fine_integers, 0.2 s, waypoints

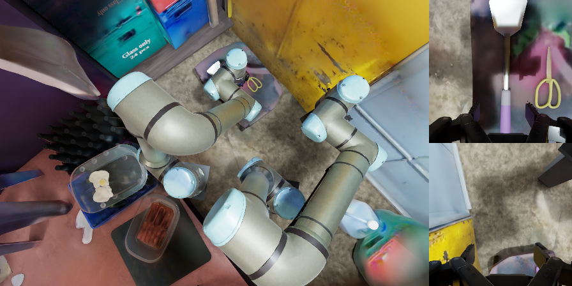R 352 -269 462, 0 0 -100, -62 79 -1, 85. L 472 66 295, -1 0 -100, 75 -66 0, 70. Camera 86 10 1391, 10 10 -99, 17 -98 -9
35246,-26918,46157,-10232,29688,-87,8543,47174,6610,29478,28607,12961,-128,6987

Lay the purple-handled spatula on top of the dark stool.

35289,-26881,46135,-10214,29697,-79,8581,46996,7698,32952,28669,12754,-5,7985
